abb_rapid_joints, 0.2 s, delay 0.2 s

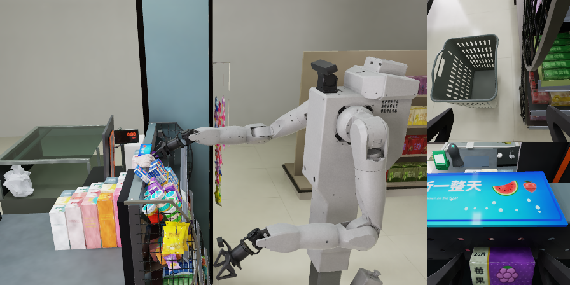R joints -43 -40 36 76 -62 -33 -22, 854 -357 103, 89 -4 -46, -4 -100 0, 70. L joints -5 9 -1 -97 0 40 1, 600 279 -161, 78 6 -62, -3 -99 -14, 89. Torso joints -73. Base. Camera 768 1518 846, -11 -93 -34, -99 12 0
T_ROB_R: MoveAbsJ [-42.6,-40.1,36.2,75.6,-61.5,-32.7,-21.9], vmax, fine, tool0;
T_ROB_R: g_MoveTo 70.0;
T_ROB_L: MoveAbsJ [-5.3,8.5,-0.7,-96.9,-0.4,40.1,0.6], vmax, fine, tool0;
T_ROB_L: g_MoveTo 89.3;
Set_torso [-73.5];
Set_base [0.0,0.0,0.0];

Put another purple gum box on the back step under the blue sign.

T_ROB_R: MoveAbsJ [-38.0,-44.1,32.4,85.1,-65.2,-35.1,-26.6], vmax, fine, tool0;
T_ROB_R: g_MoveTo 69.8;
